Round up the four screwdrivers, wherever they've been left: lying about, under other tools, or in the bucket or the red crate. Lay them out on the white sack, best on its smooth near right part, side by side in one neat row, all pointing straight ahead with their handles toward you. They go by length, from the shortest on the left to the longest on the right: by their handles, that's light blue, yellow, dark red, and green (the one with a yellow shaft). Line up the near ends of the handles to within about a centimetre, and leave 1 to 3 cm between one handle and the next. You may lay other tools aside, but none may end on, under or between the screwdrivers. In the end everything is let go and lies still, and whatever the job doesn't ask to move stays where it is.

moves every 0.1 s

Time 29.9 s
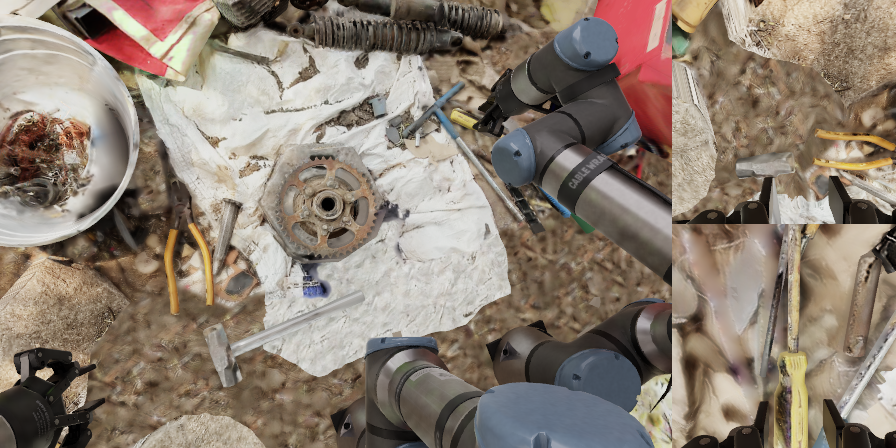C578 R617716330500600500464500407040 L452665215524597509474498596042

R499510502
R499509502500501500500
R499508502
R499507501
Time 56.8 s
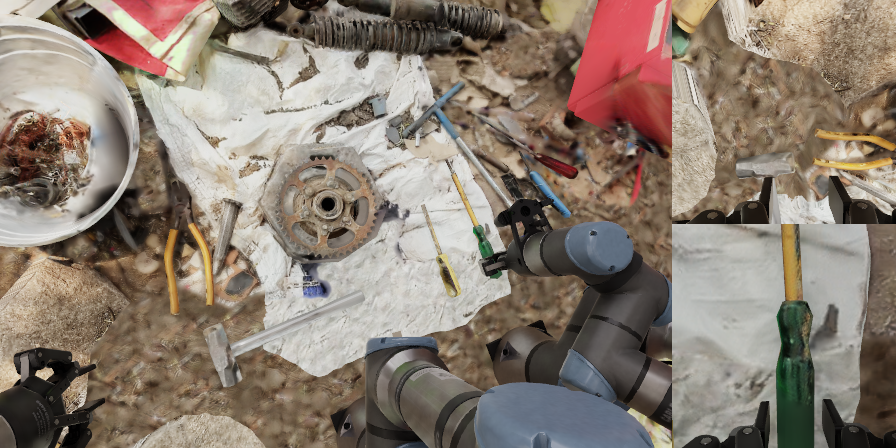C578 R624722257502600498594499534039 L452665215524597509474498596042

R499483500
R501469503
R504458505501499501500
R508455511502498501500
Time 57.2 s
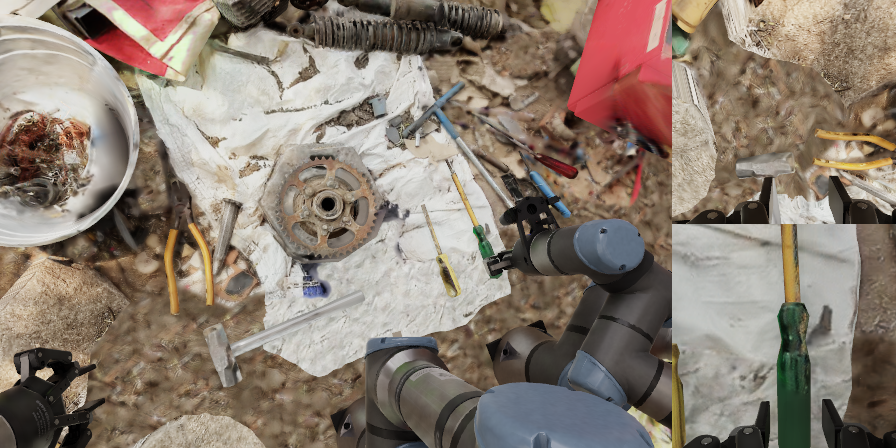C578 R624716257501600498594499534039 L452665215524597509474498596042

R513454515503496502500
R511466513502497501500
R509477510502498501500
R505486506
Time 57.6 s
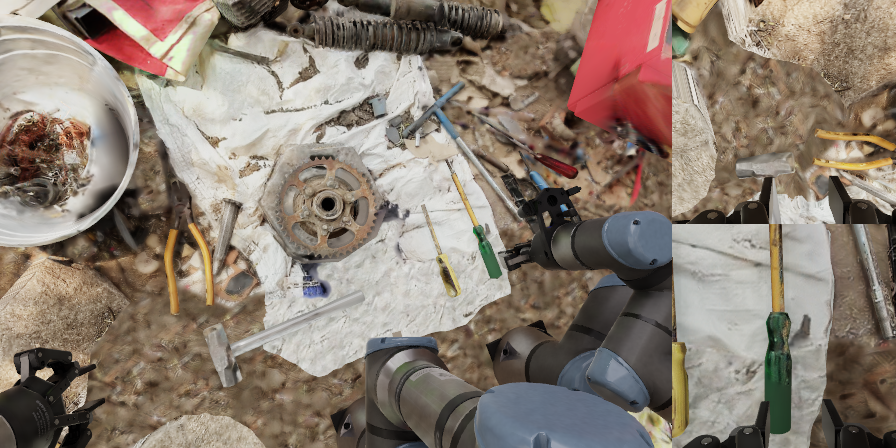C578 R626707260500600500593500537039 L452665215524597509474498596042

R503493503
R501496502
R501497501
hold
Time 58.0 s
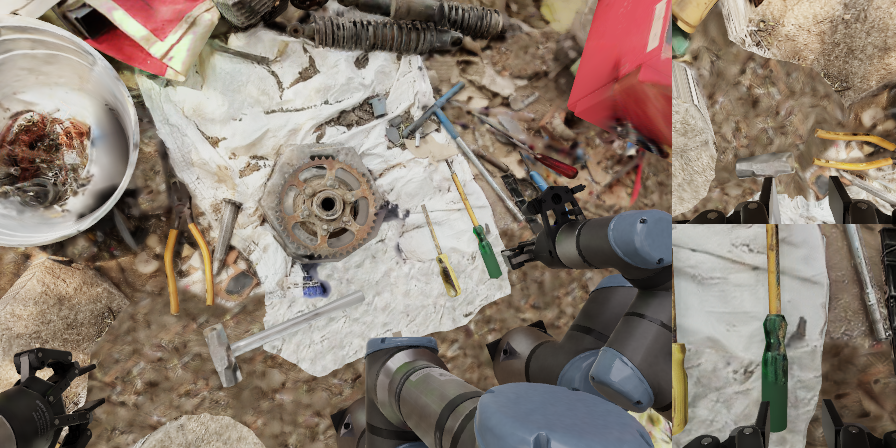C578 R627706261500600500593500537039 L452665215524597509474498596042

hold
hold
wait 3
R500501502499499500500
R501500507499498500500
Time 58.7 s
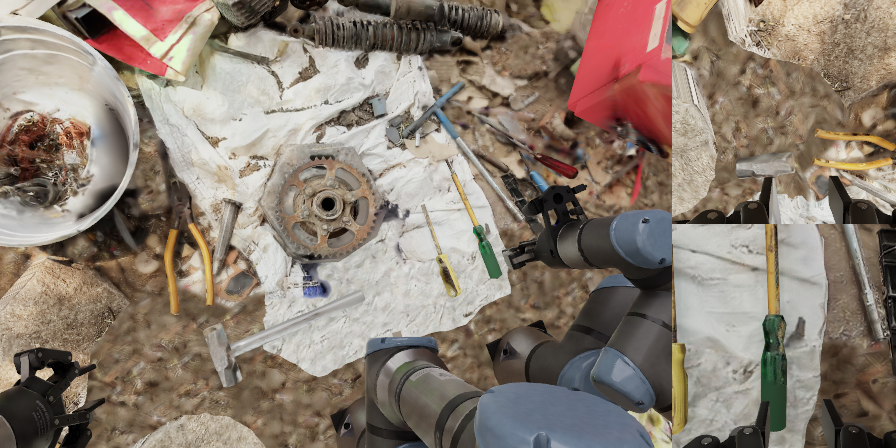C578 R627706261500600500593500537039 L452665215524597509474498596042

R503499515500496500500
R506498525500494500500
R511499536500492500500
R517501546500490500500
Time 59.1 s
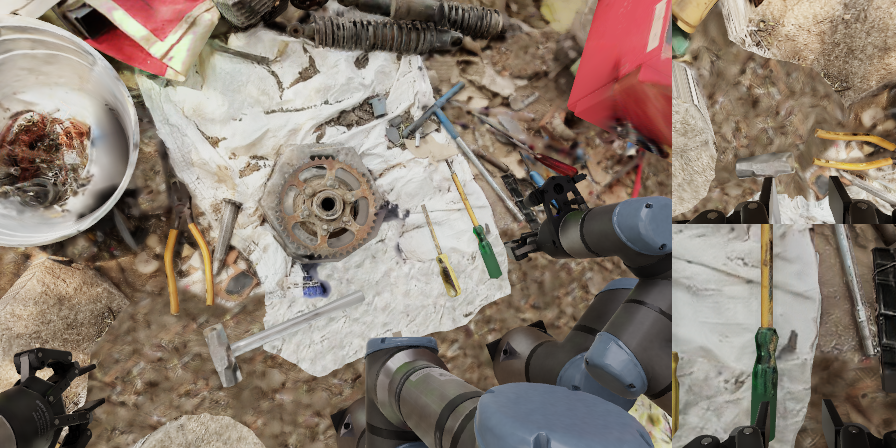C578 R628705266500600500591500541039 L452665215524597509474498596042

R524504555500488500500
R532508561500487500500
R539512564500487500500
R547517564500487500500
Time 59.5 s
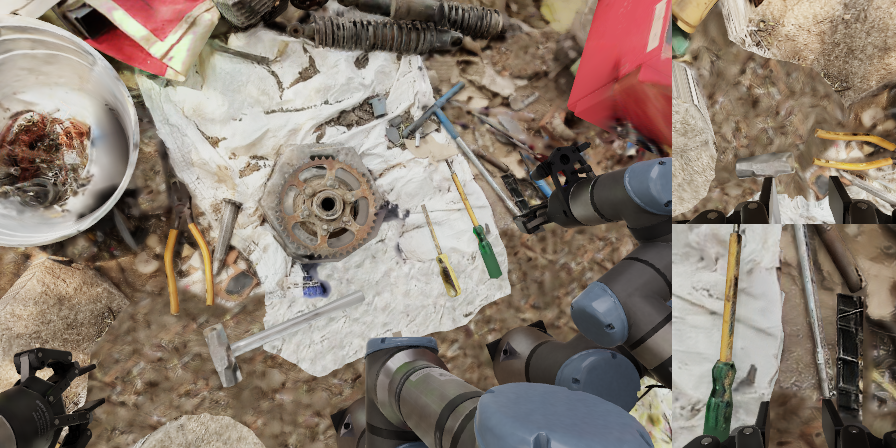C578 R635707280500600500586500550039 L452665215524597509474498596042

R552520562500487500500
R555523556500488500500
R554524549500489500500
R549522539500491500500
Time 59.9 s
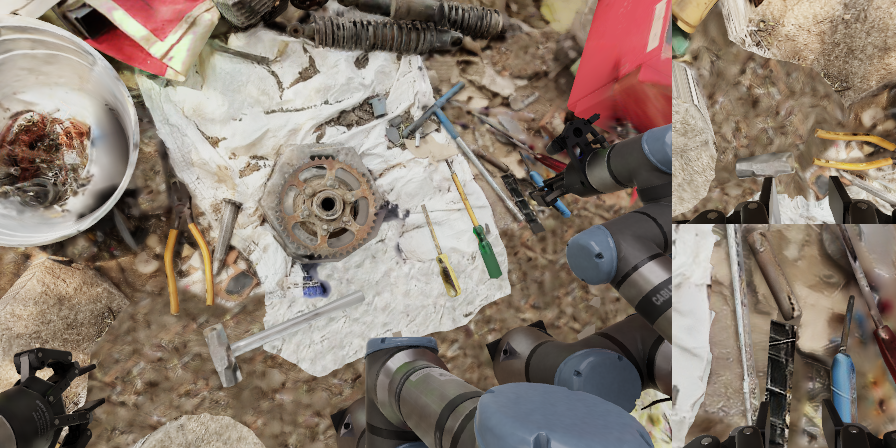C578 R648712294500600500581500559039 L452665215524597509474498596042

R538518528500493500500
R525512518500496500500
R515507510
R508504505
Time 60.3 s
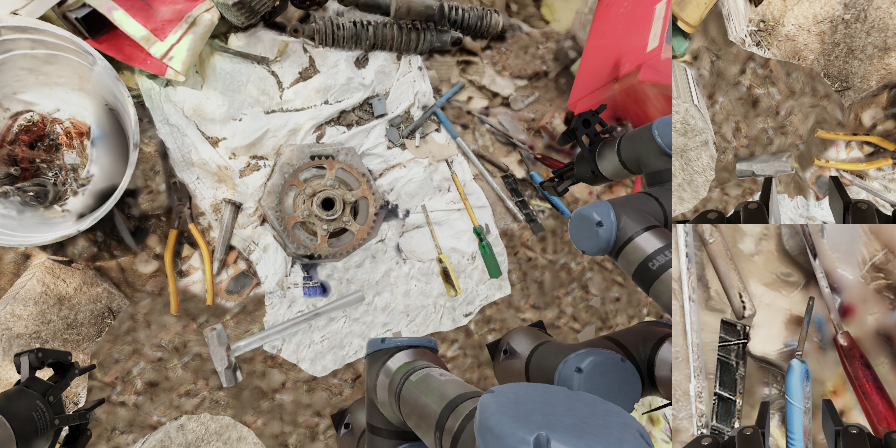C578 R655715299500600500578500562039 L452665215524597509474498596042

R504502502
R502501501
hold
hold
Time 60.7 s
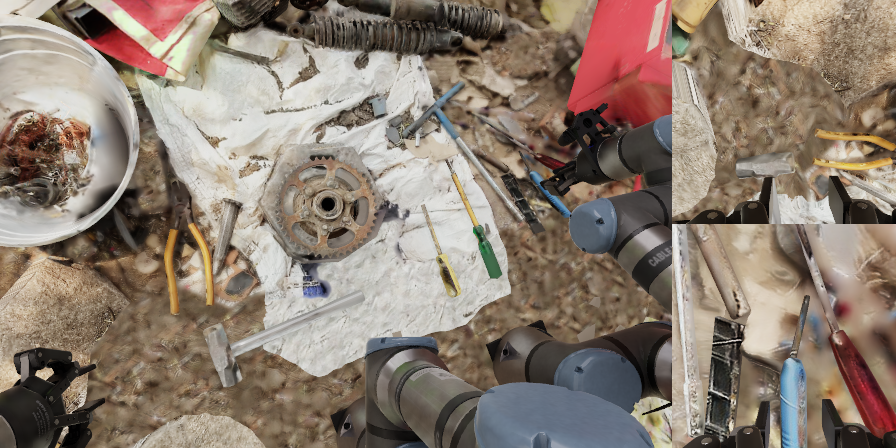C578 R656715299500600500578500562039 L452665215524597509474498596042

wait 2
R500504500
R500507500500499500500
R500510500
R500511499500498500500
R501511498
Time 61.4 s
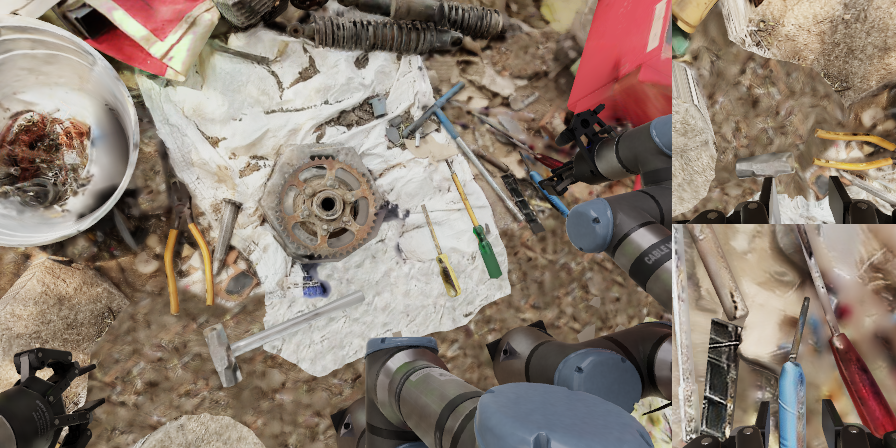C578 R656717300500600500578500563039 L452665215524597509474498596042

R501511498
R501509498
R500509498
R500508499
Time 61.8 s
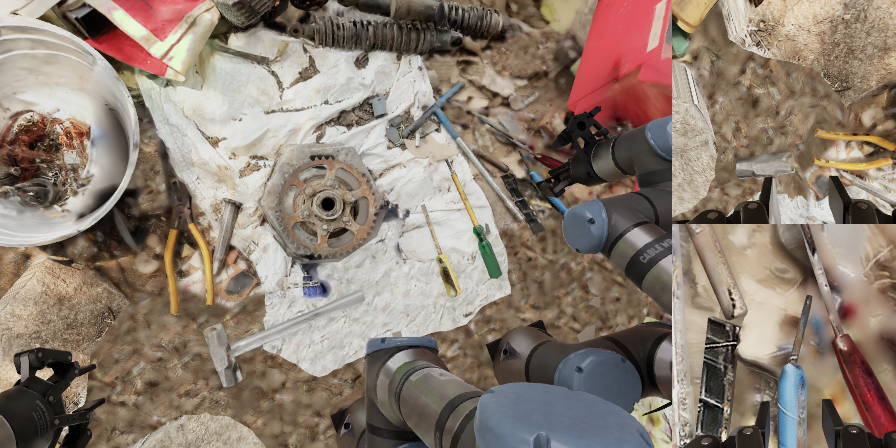C578 R656719299500600500577500564039 L452665215524597509474498596042

R500508499
R500507499
R500507499
R500506499
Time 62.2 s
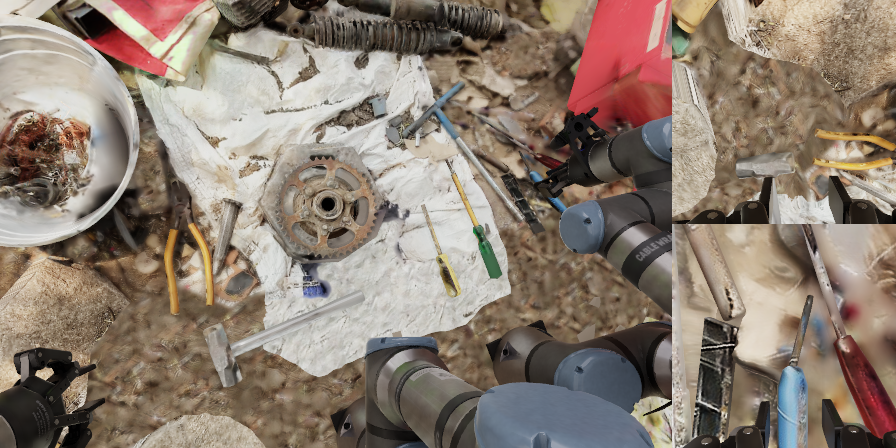C578 R656721299500600500577500564039 L452665215524597509474498596042

R500506498
R500505498
R500505498
R500505499
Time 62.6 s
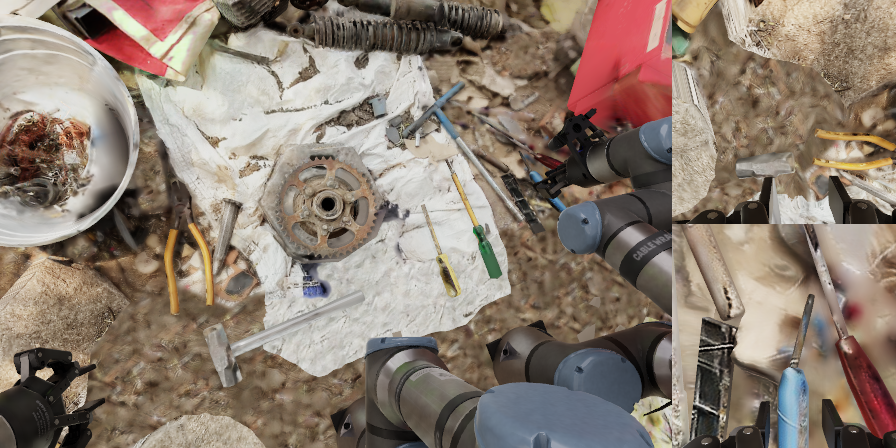C578 R656722299500600500577500564039 L452665215524597509474498596042

R500505499
R500505499
R500505499
R500505499
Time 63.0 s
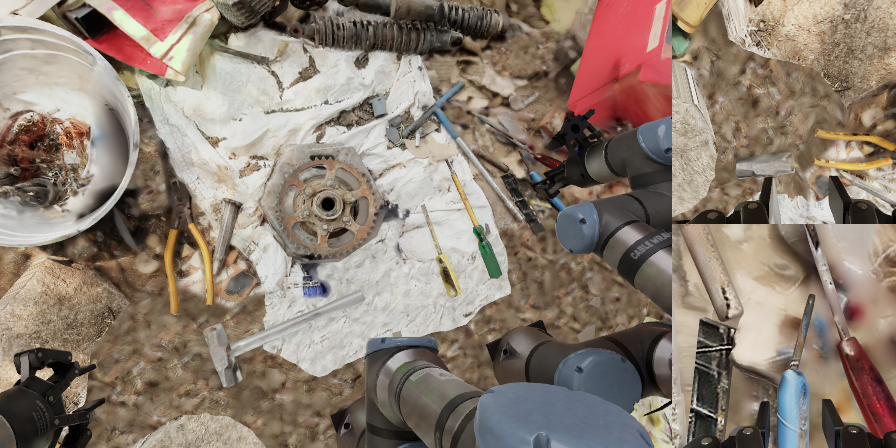C578 R656723299500600500577500564039 L452665215524597509474498596042

R500505499
R500504498
R500503498
R500502498
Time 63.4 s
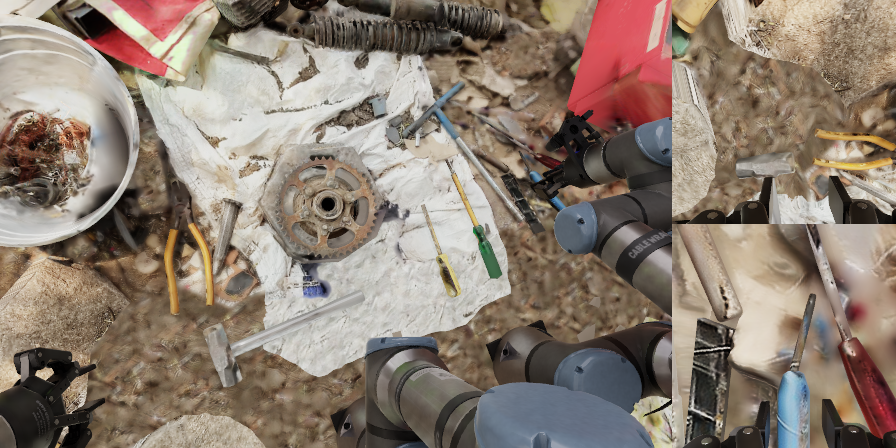C578 R656724299500600500577500564039 L452665215524597509474498596042

R500502499
hold
hold
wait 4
R500499500500499500461
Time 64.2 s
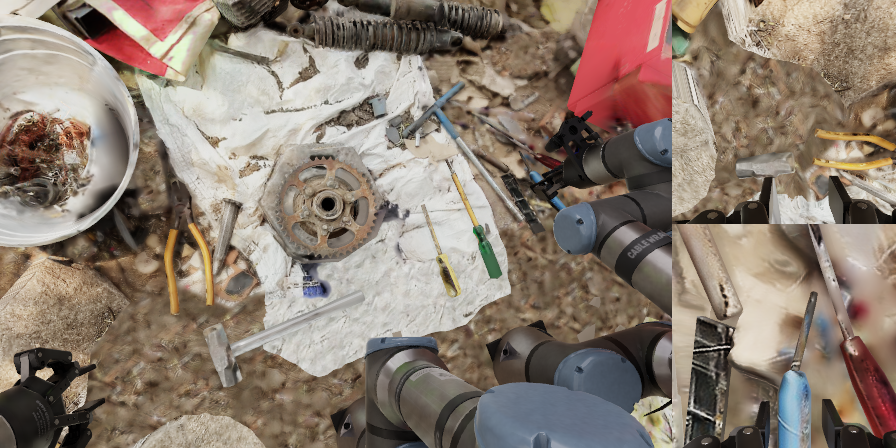C578 R656724299500600500577500564039 L452665215524597509474498596042

R500499500500499500461
R500498500500499500461
R500498500
R500490500500500500476
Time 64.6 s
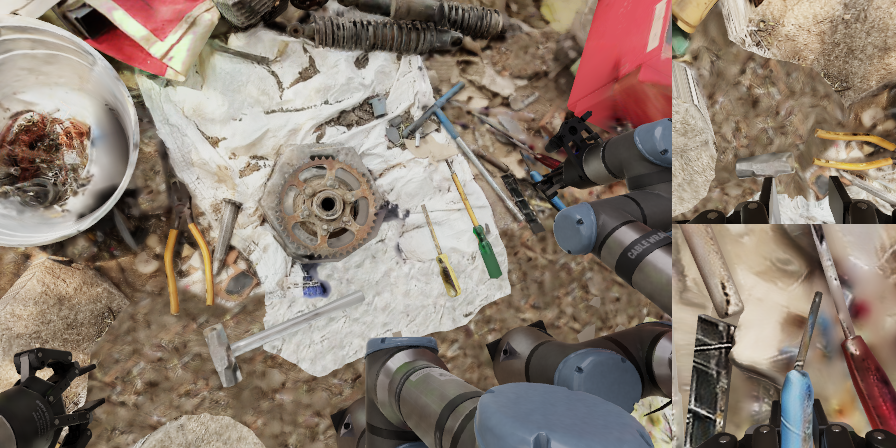C578 R656724299500600500576500564023 L452665215524597509474498596042

R500482501500500500477
R496467499500501500477
R493455497500501500477
R480444489500503500490
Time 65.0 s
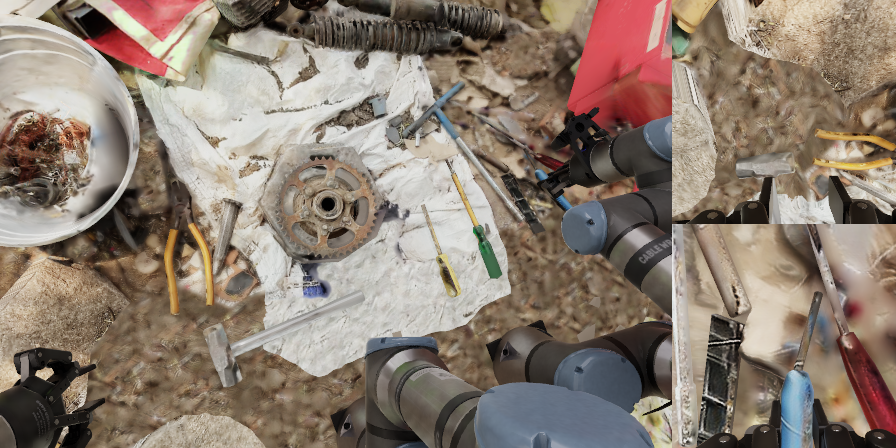C578 R655718298500600500577500564023 L452665215524597509474498596042

R469437482500504500490
R458433476500506500490
R451432471501507500490
R447432468501508500490
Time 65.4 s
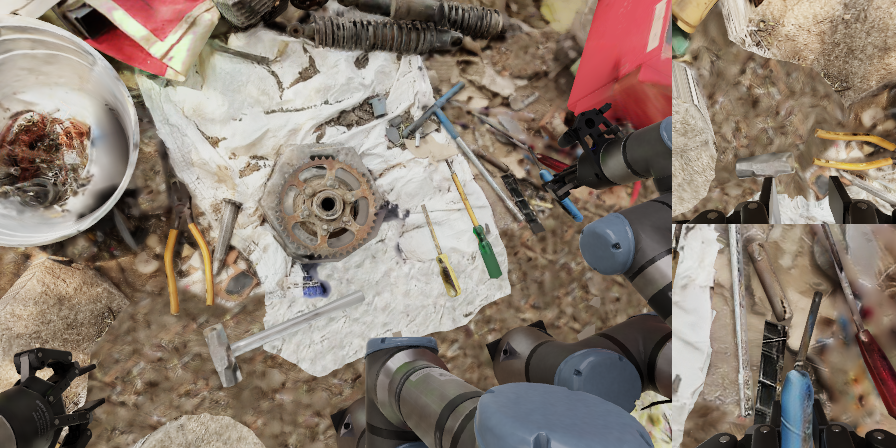C578 R646702294500600499579500561023 L452665215524597509474498596042

R459448475501506500490
R458448474500506500490
R463455477500505500490
R464457478500505500490
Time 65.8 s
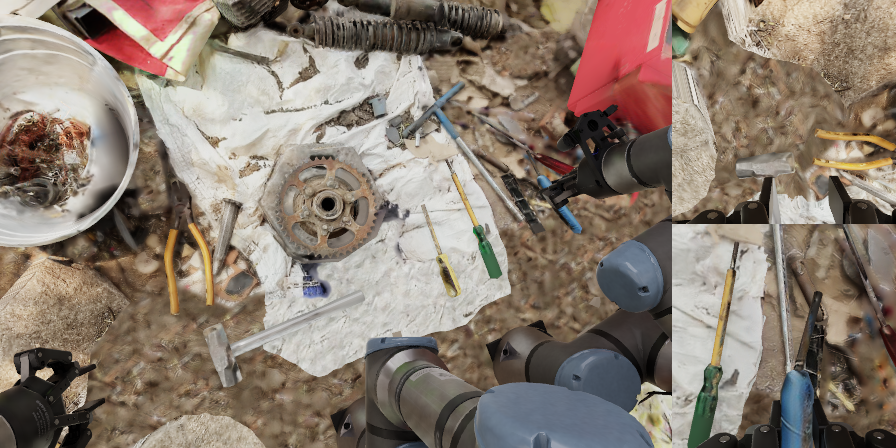C578 R636690287501600500582500557023 L452665215524597509474498596042

R474468483500504500490
R483478489
R490487494
R495493497
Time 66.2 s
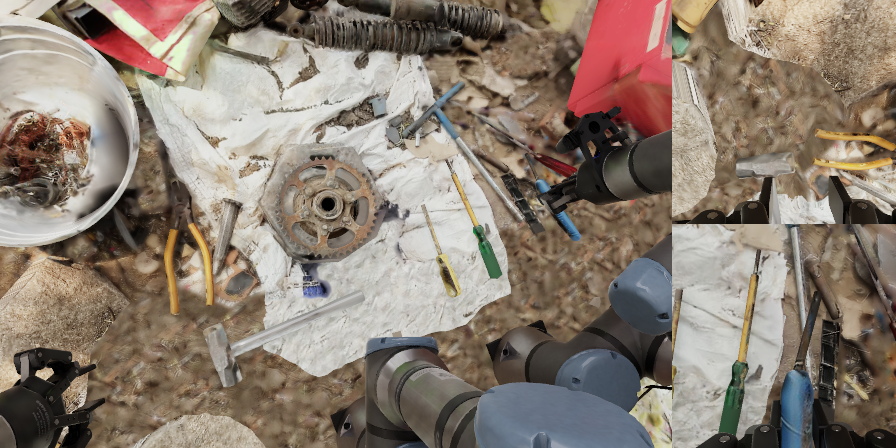C578 R631684284501600500584500555023 L452665215524597509474498596042

R497496499
R499497500
R499498500
hold
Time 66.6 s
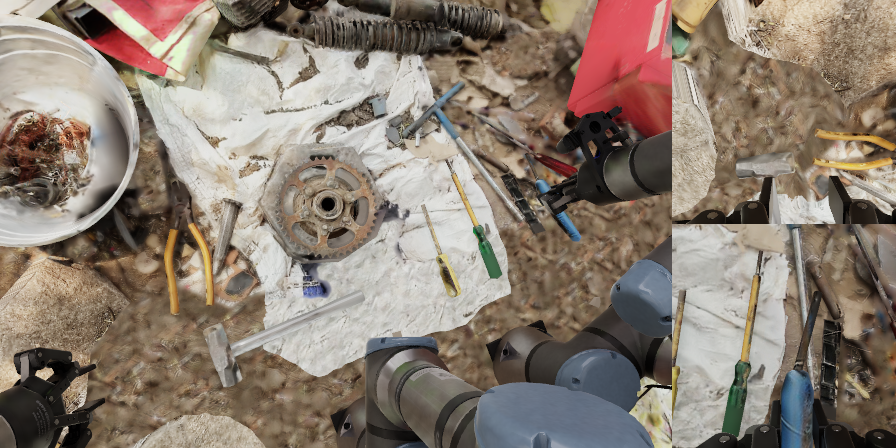C578 R630683284501600500584500554023 L452665215524597509474498596042

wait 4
R497503500
R486510499500501500490
R469520496500503500490
R451532491500505500490
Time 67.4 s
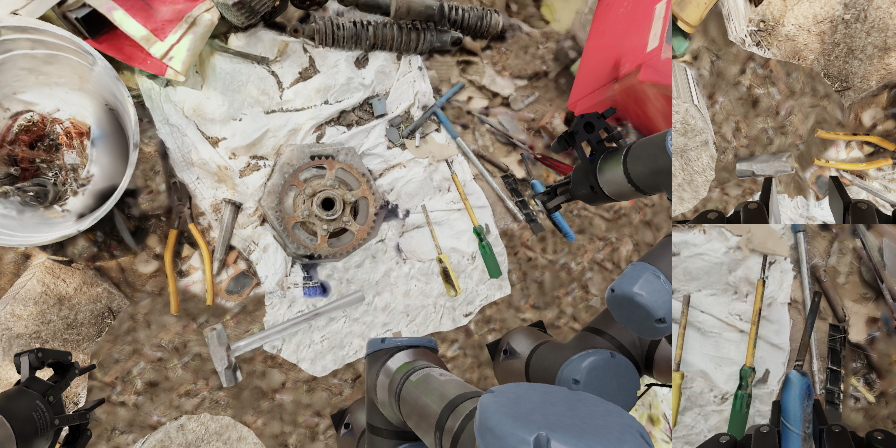C578 R627685284500600500585500553023 L452665215524597509474498596042

R434542483500507500490
R422551474500508500490
R416557463500509500490
R415560453500510500490
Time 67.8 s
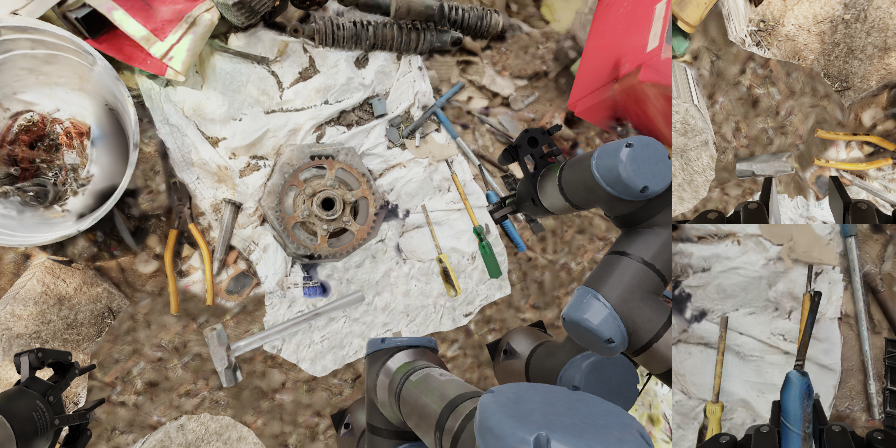C578 R609696279500600500588500548023 L452665215524597509474498596042

R420559445500510500490
R429556441500510500490
R441550441500509500490
R455542447500507500490
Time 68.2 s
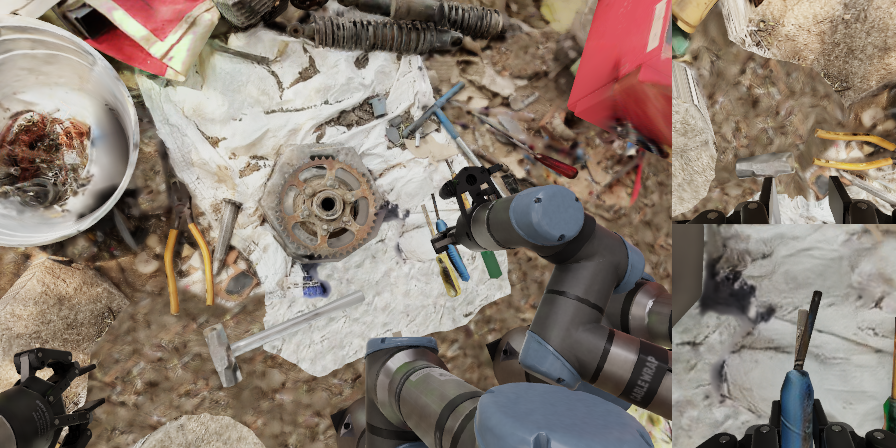C578 R591709266500600500591500541023 L452665215524597509474498596042

R469531459500506500490
R481521472500504500490
R490512484
R496507491
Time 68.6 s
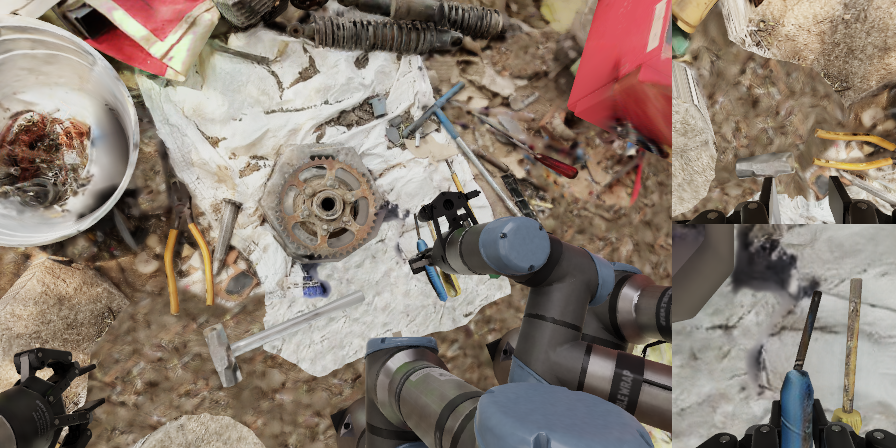C578 R584715259500600500593500537023 L452665215524597509474498596042

R499504496
R500502498
R500502499
hold
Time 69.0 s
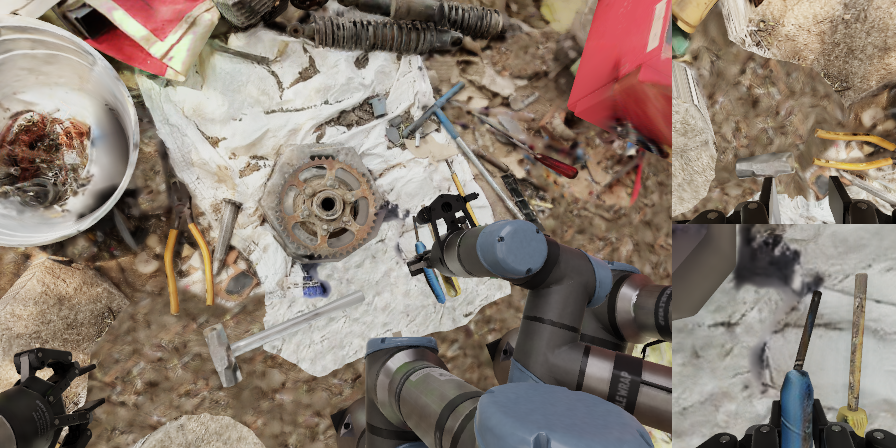C578 R584716258500600500593500537023 L452665215524597509474498596042

hold
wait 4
R500502500
R500505500
R500507500
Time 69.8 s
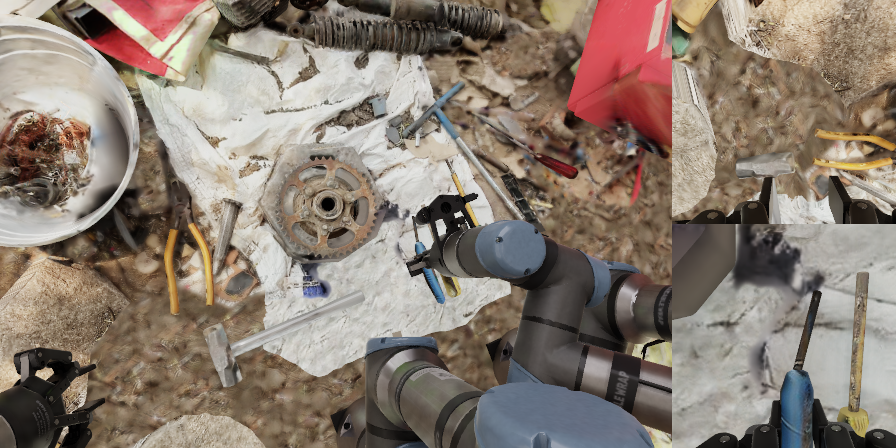C578 R584716258500600500593500537023 L452665215524597509474498596042

R500508500
R500508500
R500508500
R500507500
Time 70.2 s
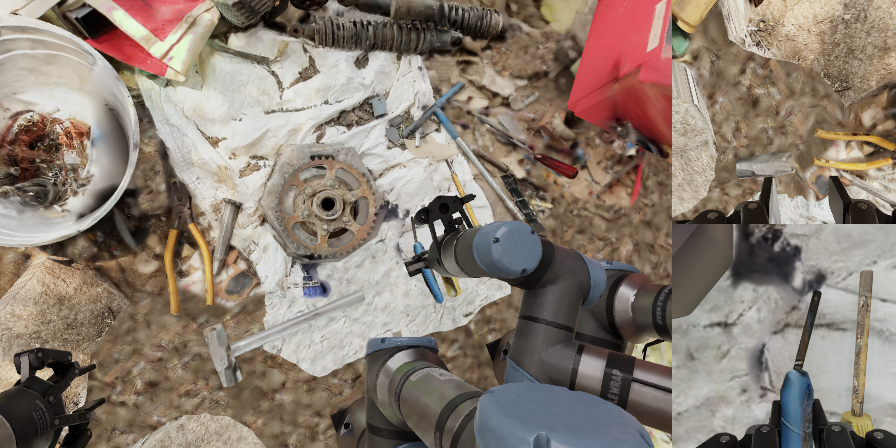C578 R584718258500600500593500537023 L452665215524597509474498596042

R500507500
R500506500
R500505500
R500505500
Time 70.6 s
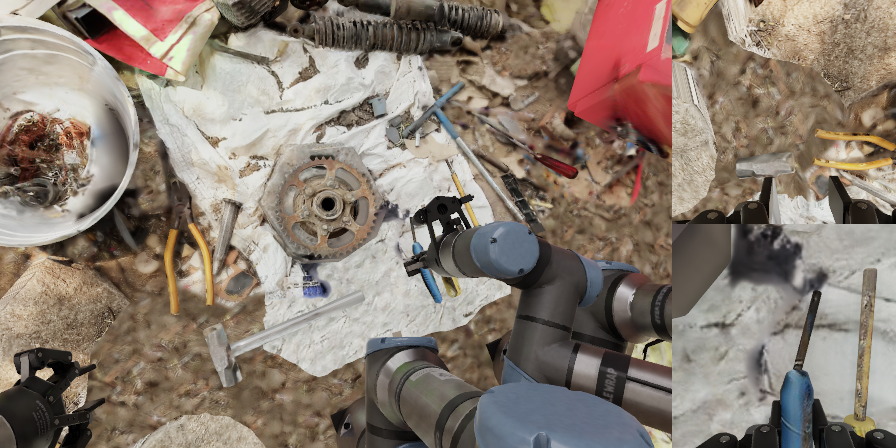C578 R584720258500600500593500537023 L452665215524597509474498596042

R500505500
R500504500
R500504500
R500504500
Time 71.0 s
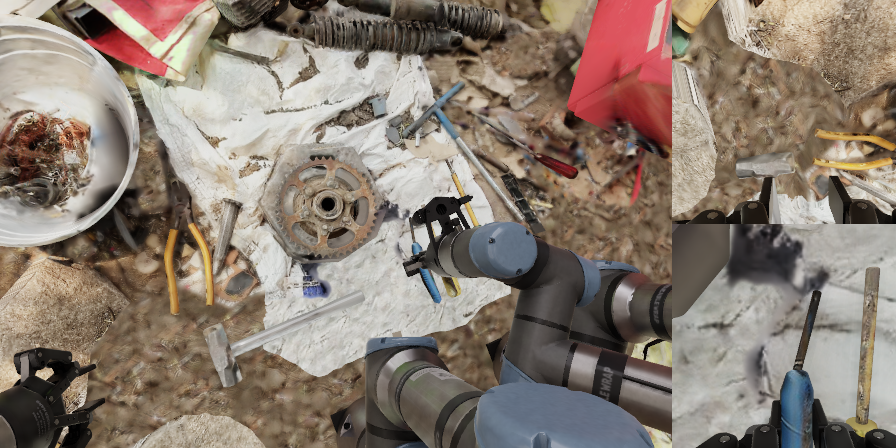C578 R584721258500600500593500537022 L452665215524597509474498596042

R500504500
R500504500
R500504500
R500504500
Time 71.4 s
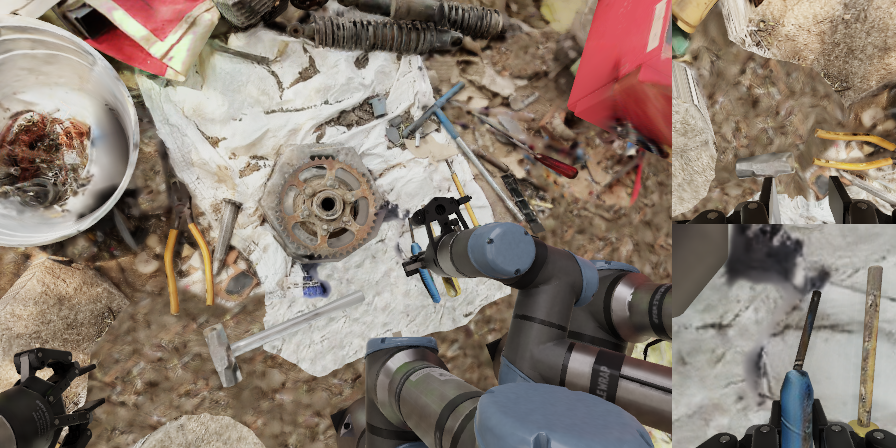C578 R584722258500600500593500537022 L452665215524597509474498596042

R500504500
R500503500
R500502500
R500501500
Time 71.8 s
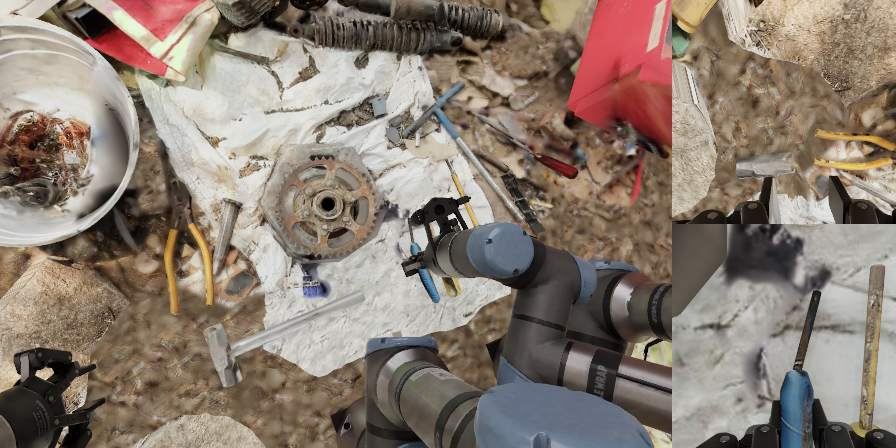C578 R584722258500600500593500537022 L452665215524597509474498596042

R500501500
hold
hold
R500500500500500500514
R500499500500500500511
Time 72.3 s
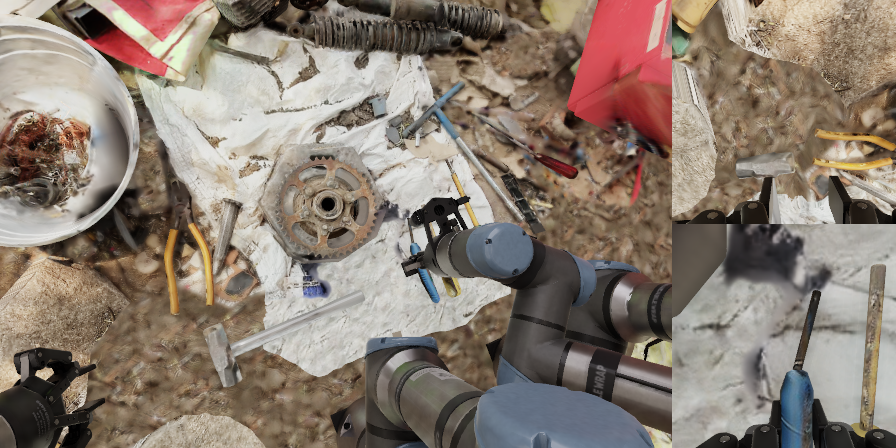C578 R584723258500600500593500537022 L452665215524597509474498596042

R500498500500500500511
R500497500500500500511
R500490500500500500508
R500483500
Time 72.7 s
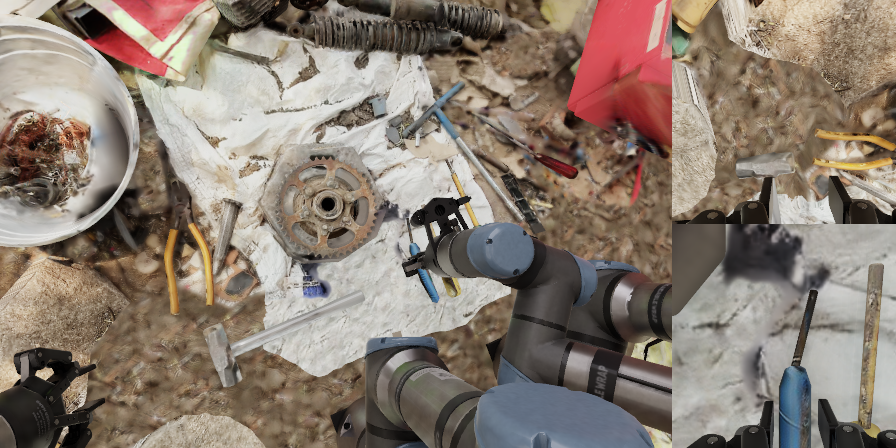C578 R584722258500600500593500537033 L452665215524597509474498596042

R502469502
R504458504500499500500
R509454508500497500500
R514454512500496500500
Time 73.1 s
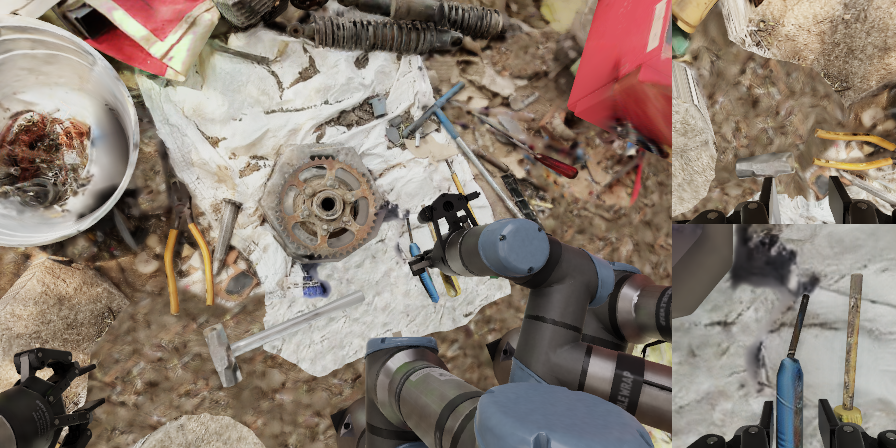C578 R585714258500600500593500538034 L452665215524597509474498596042

R513465510500497500500
R510477508
R506487504
R503493502
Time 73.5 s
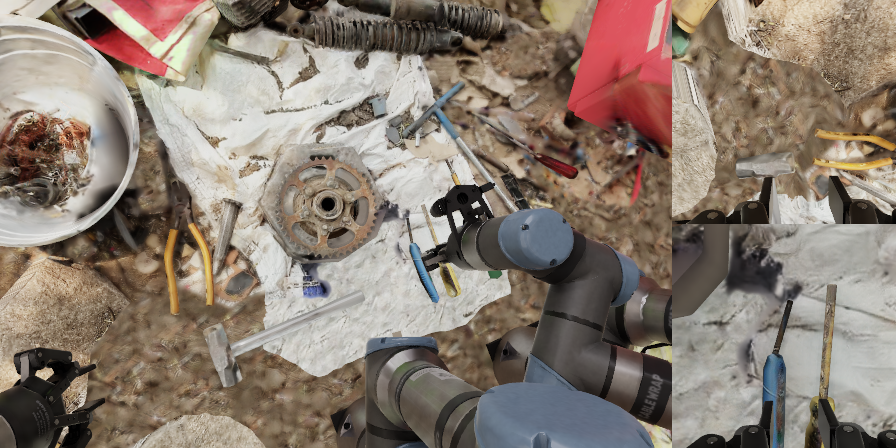C578 R588707260500600500592500540034 L452665215524597509474498596042

R501496501
R500498501
hold
hold
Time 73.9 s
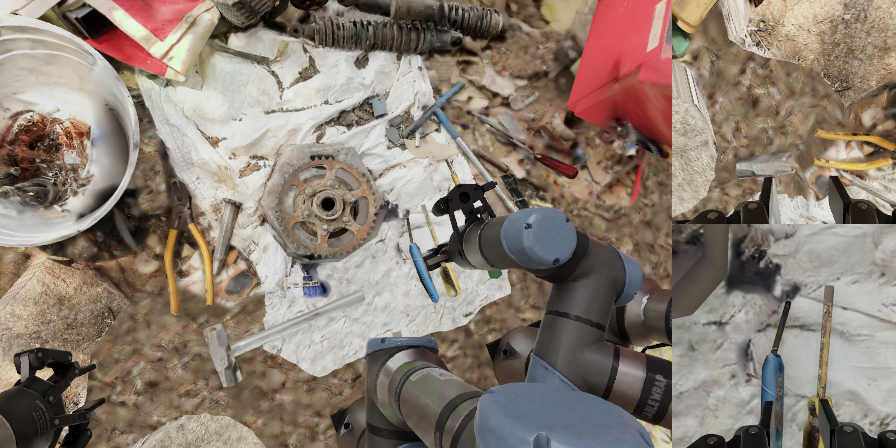C578 R588706261500600500592500540034 L452665215524597509474498596042

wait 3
R500500501
R501500505500498500500
R503500511500497500500
R506499519500494500500
R509499527500493500500
R513499535500491500500
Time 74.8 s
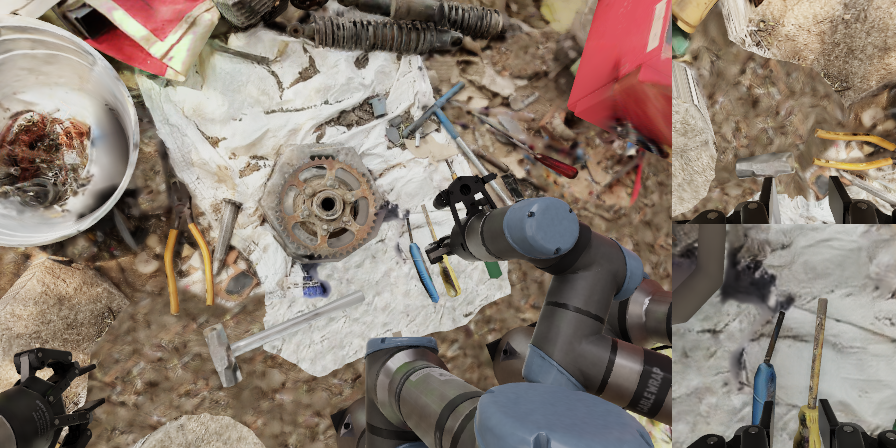C578 R589706265500600500590500543034 L452665215524597509474498596042

R518500543500489500500
R523501550500487500500
R528502555500485500500
R534503560500484500500
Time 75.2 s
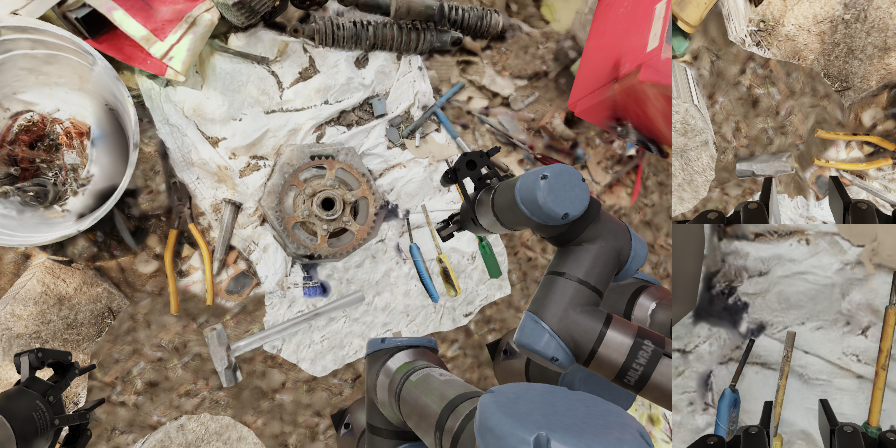C578 R595706276500600500585500552034 L452665215524597509474498596042

R540504563500483500500
R547505565500483500500
R553506566500483500500
R559507565500482500500
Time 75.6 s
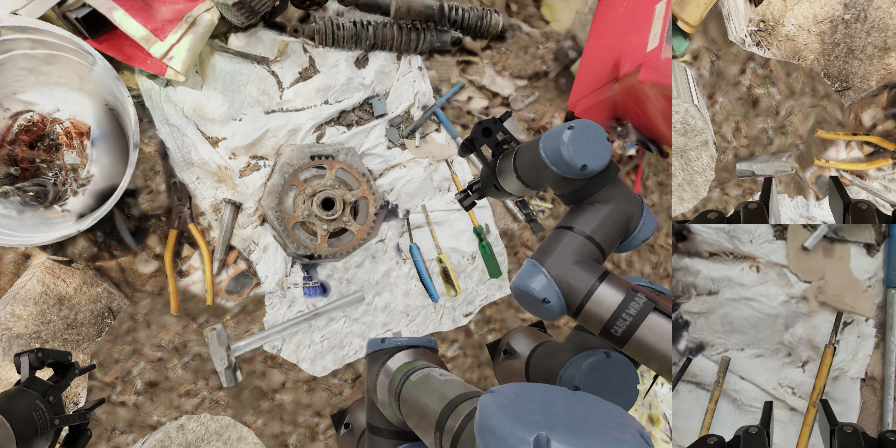C578 R605707291500600500577500564034 L452665215524597509474498596042

R565509562500482500500
R569510559500482500500
R571511554500483500500
R572512549500484500500
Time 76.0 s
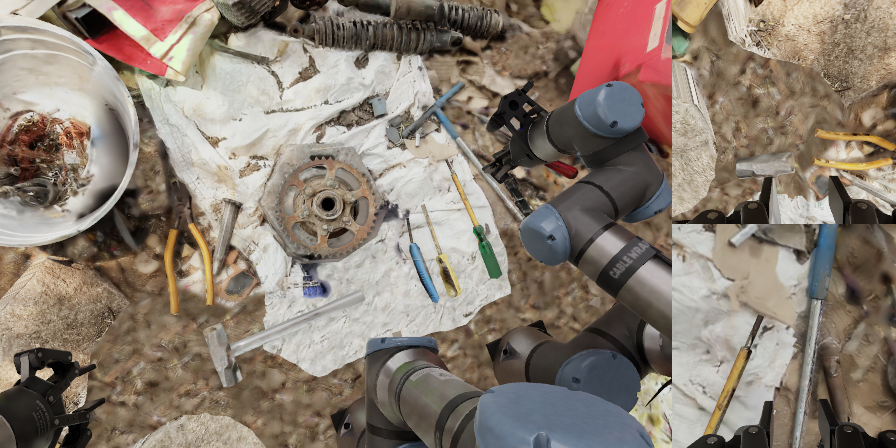C578 R621710306500600500567500575034 L452665215524597509474498596042

R571512543500485500500
R568511537500486500500
R563511531500488500500
R555510524500490500500
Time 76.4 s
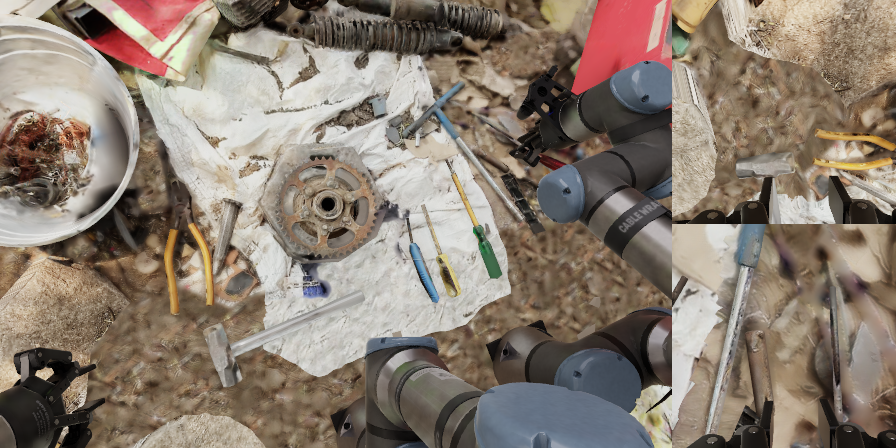C578 R638712315500600500557500582034 L452665215524597509474498596042

R545508518500492500500
R533506512500494500500
R521504508500496500500
R512502504
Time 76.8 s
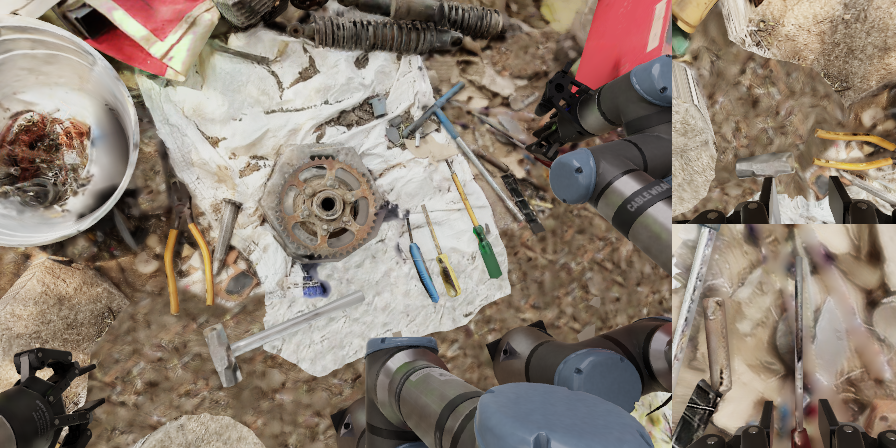C578 R647714319500600500553500585034 L452665215524597509474498596042

R506501502
R503501501
hold
hold
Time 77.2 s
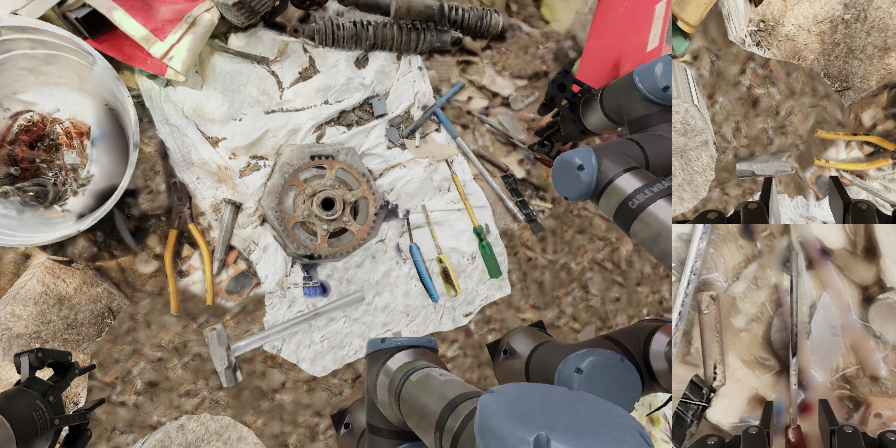C578 R648714319500600500552500585034 L452665215524597509474498596042

hold
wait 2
R499504500500500500490
R499508500500501500490
R499511501500501500490
